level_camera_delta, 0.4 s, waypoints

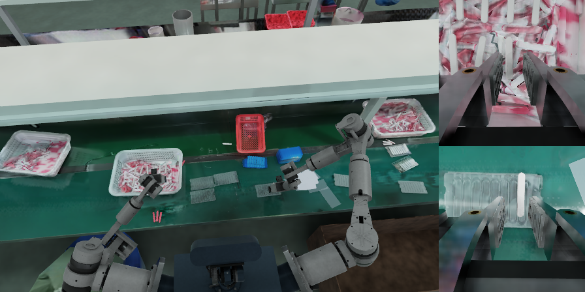R 269 1257 590, -5 93 37, 99 -1 15, 25. L -328 1238 630, -5 90 43, 99 0 12, 21. Camera 1295, -1 83 56, 100 1 0

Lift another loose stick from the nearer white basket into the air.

R479487499503487498503 L499519502500500500501
